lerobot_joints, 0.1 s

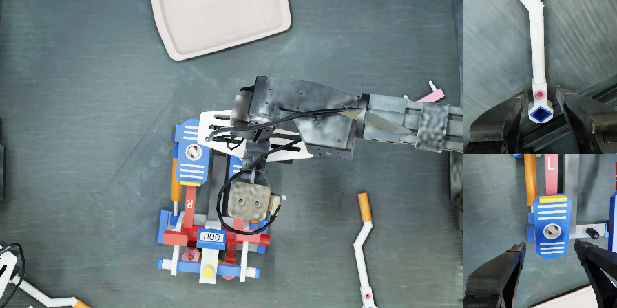R joints -11 18 -1 13 73 -96, 36 -35 113, -20 3 -98, 13 99 0, 54. L joints -59 -11 59 0 41 -25, -168 368 15, -2 -2 -100, -82 57 0, 32. Camera 3 6 871, 3 -2 -100, 0 -100 2
{"right_j1.pos": -11.3, "right_j2.pos": 18.0, "right_j3.pos": -1.2, "right_j4.pos": 12.7, "right_j5.pos": 73.2, "right_j6.pos": -95.9, "right_grip.pos": 91, "left_j1.pos": -58.5, "left_j2.pos": -11.3, "left_j3.pos": 59.0, "left_j4.pos": -0.2, "left_j5.pos": 40.7, "left_j6.pos": -24.6, "left_grip.pos": 53}

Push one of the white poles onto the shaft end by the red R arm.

{"right_j1.pos": -11.6, "right_j2.pos": 17.6, "right_j3.pos": -1.7, "right_j4.pos": 12.8, "right_j5.pos": 73.3, "right_j6.pos": -96.0, "right_grip.pos": 89, "left_j1.pos": -58.2, "left_j2.pos": -11.5, "left_j3.pos": 59.2, "left_j4.pos": -0.2, "left_j5.pos": 40.7, "left_j6.pos": -24.4, "left_grip.pos": 52}
